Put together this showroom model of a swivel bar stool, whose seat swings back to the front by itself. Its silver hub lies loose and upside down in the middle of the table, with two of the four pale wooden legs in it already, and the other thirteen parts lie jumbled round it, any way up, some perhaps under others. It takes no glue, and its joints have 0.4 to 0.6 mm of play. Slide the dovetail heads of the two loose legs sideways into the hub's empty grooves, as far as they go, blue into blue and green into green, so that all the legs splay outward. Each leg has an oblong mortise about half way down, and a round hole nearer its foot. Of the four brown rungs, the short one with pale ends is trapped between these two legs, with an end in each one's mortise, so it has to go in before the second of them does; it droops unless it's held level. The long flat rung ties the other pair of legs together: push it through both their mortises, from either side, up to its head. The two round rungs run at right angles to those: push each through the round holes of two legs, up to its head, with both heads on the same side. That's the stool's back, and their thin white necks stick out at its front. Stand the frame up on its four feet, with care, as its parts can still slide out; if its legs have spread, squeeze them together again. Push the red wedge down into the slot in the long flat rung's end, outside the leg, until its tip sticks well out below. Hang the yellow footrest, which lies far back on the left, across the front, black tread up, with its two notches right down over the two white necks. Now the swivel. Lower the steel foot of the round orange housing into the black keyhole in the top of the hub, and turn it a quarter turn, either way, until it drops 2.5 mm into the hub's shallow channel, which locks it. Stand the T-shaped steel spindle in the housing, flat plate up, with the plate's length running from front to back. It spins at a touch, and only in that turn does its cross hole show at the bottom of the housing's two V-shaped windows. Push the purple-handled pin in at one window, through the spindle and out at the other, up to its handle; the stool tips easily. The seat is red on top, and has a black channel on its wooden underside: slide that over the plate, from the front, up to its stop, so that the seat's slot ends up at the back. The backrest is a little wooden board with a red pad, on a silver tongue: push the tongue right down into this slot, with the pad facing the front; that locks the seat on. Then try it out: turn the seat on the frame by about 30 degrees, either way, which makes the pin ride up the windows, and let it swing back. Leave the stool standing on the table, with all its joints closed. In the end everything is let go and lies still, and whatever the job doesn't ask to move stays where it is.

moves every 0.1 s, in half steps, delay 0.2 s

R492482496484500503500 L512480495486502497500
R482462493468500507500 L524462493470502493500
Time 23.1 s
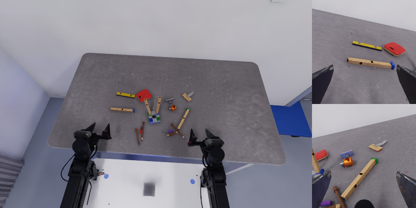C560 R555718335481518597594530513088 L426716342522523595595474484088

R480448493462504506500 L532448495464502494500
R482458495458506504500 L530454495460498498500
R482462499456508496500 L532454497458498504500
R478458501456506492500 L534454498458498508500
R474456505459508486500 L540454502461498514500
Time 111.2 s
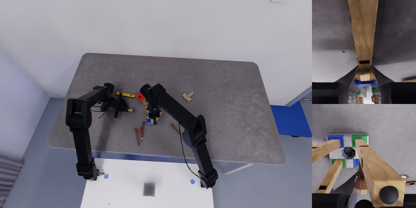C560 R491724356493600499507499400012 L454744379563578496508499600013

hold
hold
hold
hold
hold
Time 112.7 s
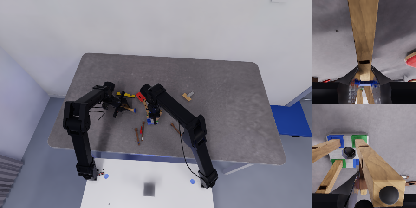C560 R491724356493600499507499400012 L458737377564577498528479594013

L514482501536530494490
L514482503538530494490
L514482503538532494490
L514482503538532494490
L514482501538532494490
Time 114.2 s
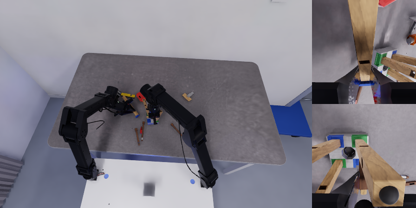C560 R491724356493600499507499400012 L466733370570571507569430518013

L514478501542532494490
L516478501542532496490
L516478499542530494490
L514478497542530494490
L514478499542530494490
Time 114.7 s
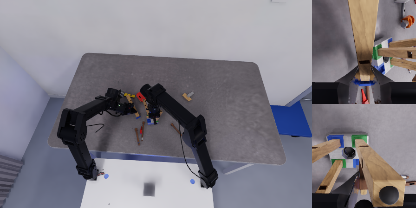C560 R491724356493600499507499400012 L469732367573568508569429485013

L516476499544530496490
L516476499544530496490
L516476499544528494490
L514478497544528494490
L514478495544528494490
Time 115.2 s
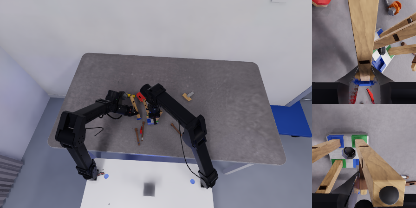C560 R491724356493600499507499400012 L471731364574566511563436456013

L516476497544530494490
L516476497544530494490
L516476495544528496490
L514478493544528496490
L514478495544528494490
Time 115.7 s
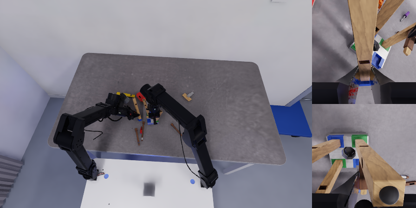C560 R491724356493600499507499400012 L473730362577562513551452429013

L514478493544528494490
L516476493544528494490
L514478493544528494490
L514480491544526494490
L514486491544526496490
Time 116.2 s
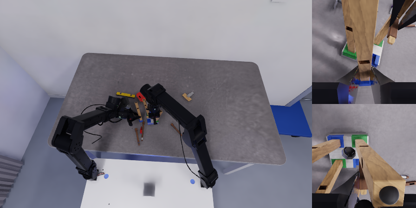C560 R491724356493600499507499400012 L475730358580559514535475410013

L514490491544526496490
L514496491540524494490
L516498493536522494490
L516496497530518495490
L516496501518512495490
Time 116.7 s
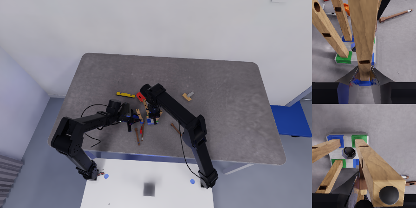C560 R491724356493600499507499400012 L477732355582554516517503401013

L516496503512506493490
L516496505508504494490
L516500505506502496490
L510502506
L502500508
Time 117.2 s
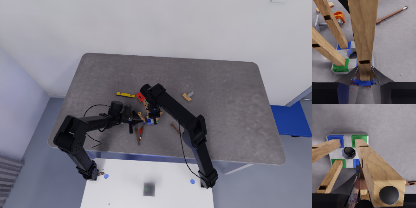C560 R491724356493600499507499400012 L480733354584551515511511401013

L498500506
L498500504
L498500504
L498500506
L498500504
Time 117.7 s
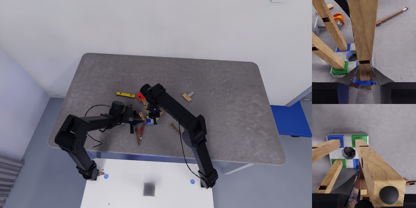C560 R491724356493600499507499400012 L481734355585551516511511401013

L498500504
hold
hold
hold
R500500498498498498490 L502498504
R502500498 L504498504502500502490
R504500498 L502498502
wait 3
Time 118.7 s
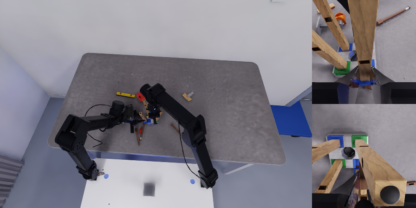C560 R491724356494600498508499400012 L481734356584551517512512401013

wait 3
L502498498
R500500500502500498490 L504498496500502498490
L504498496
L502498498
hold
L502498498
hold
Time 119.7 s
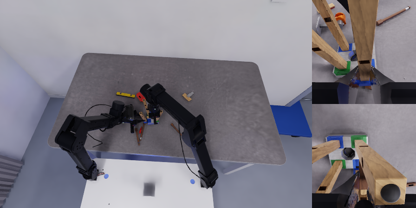C560 R492724356495600498508499400012 L481734356584551517512512401013

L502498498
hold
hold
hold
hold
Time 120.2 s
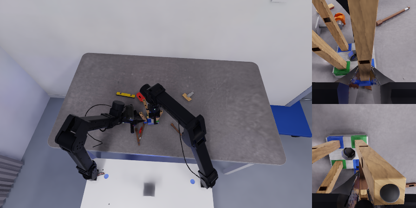C560 R492724356495600499508499400012 L481734355584551516512512401013

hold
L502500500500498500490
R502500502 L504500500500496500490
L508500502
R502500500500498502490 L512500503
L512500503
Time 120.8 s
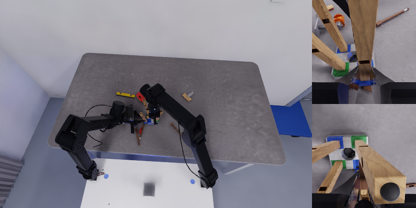C560 R492724356495600499508499400012 L482734355585550516512512401013

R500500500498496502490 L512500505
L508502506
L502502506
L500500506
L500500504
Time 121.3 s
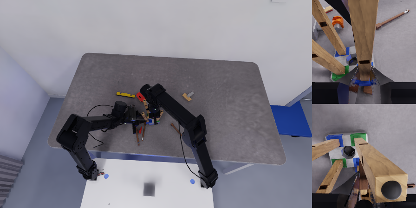C560 R492724356495600499510499400012 L484734355585550516512512401013

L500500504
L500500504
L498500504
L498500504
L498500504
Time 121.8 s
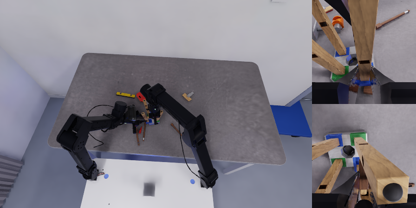C560 R492724356494600498510499401012 L484734355585551516512512401013

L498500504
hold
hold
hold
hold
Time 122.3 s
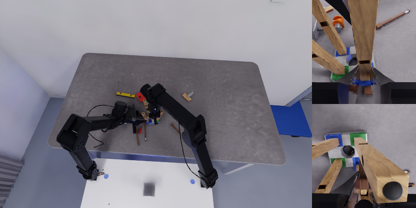C560 R492724356494600498510499401012 L484734355585551517512512401013

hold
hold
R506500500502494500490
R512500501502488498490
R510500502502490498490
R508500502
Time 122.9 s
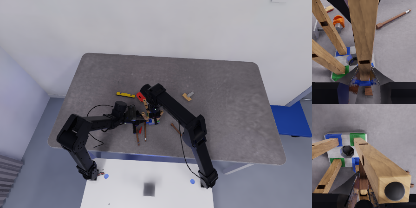C560 R492724355494600498512499401012 L484734355585551517512512402013

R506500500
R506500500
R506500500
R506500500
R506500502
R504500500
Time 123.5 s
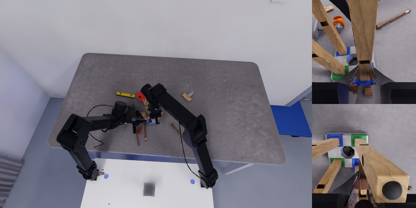C560 R493724356494600498516499401012 L484734355584551517512512402013

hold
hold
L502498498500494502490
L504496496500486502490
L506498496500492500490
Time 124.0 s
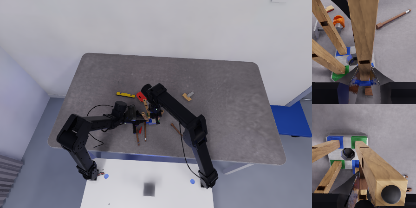C560 R493724356495600499515499401012 L484734355584552518514512402013

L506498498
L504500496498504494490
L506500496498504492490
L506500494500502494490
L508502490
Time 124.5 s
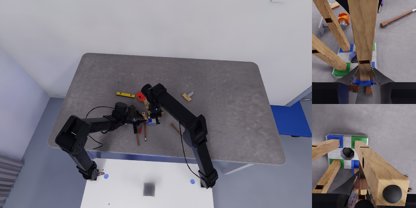C560 R493724356495600499515499401012 L484734356582552523519513403013

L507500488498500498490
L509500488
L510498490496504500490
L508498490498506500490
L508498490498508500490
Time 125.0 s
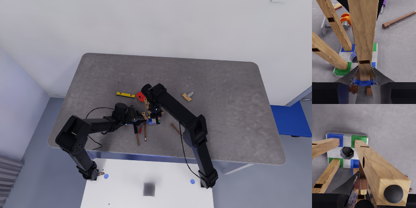C560 R493724356495600499515499401012 L484734356582552525521514403013

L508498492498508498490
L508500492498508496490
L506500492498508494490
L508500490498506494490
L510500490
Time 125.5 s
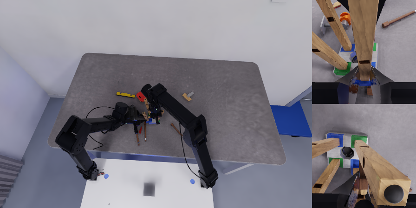C560 R493724356495600499515499401012 L485734356582552524520513403013

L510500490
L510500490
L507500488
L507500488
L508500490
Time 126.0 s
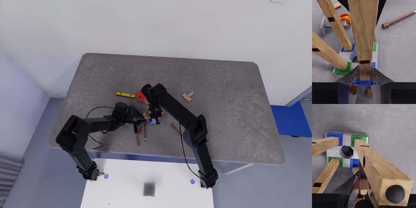C560 R493724356495600498515499401012 L485734356582552524520513403013

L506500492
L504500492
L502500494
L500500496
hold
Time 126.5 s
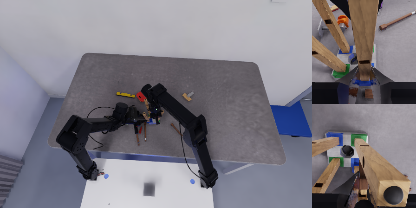C560 R493724355495600498515499401012 L486734355583551522518513403013

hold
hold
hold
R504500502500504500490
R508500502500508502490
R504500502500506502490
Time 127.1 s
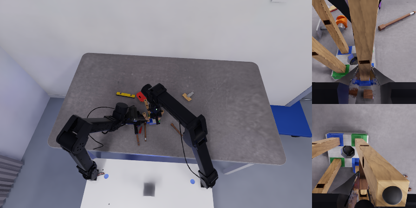C560 R493724355495600498515499401012 L486734355584551521518512402013

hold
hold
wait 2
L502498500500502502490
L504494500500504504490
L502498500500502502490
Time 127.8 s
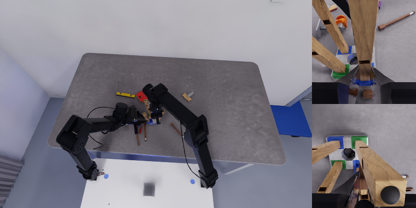C560 R494724356494600498512499401012 L486734355583551521518512402013

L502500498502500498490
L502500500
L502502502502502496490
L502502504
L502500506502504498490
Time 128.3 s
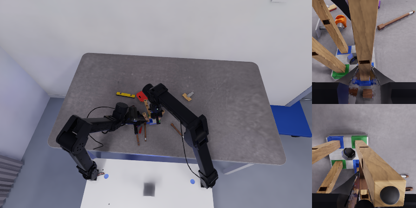C560 R494724356494600498512499401012 L486734355584551521517512402013

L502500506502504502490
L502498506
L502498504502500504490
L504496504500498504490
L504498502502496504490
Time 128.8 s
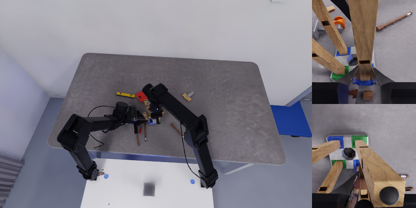C560 R494724356494600498512499401012 L486734355584551518515511402013

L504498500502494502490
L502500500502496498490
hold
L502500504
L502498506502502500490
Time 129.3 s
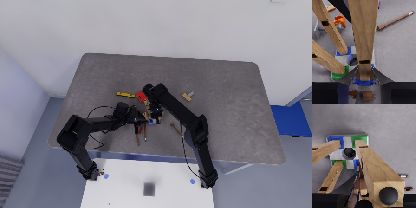C560 R494724356494600498512499401012 L486734355583551520517511402013

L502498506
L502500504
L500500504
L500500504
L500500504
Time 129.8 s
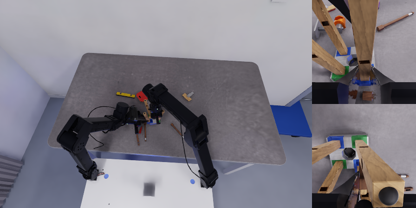C560 R494724356494600498512499401012 L486734355584551520516511402013

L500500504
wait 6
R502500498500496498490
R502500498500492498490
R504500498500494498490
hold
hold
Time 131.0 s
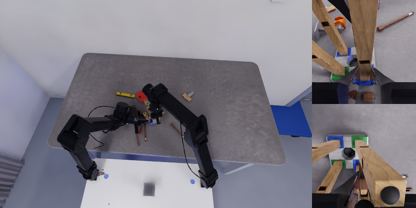C560 R494724356494600498514499401012 L487734355584551520516512402013

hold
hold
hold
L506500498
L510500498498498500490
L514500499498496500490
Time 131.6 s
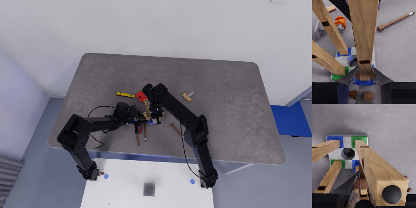C560 R494724356495600498515499401012 L487734355584551520516512402013

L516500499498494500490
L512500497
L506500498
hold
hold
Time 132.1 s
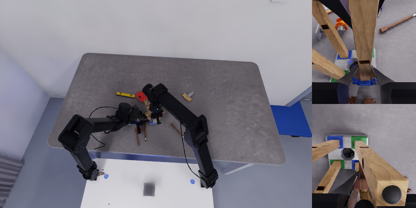C560 R495724356495600498515499401012 L489734356583552523519513403013

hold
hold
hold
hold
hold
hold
